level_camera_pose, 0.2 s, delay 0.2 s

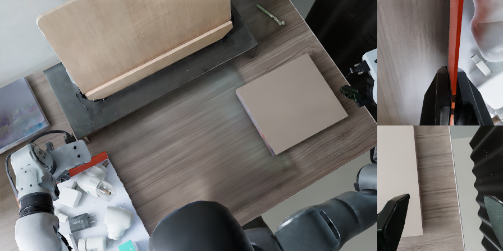R 384 890 323, -20 85 49, 93 1 36, 75. L -277 946 120, 14 99 -5, 46 -11 -88, 2. Camera 975, 0 97 25, 100 0 0
R596723331480585549593501536075 L431737280514599495546489412002

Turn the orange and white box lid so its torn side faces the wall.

R596723331480585549593501536076 L429736277512599499553493416000
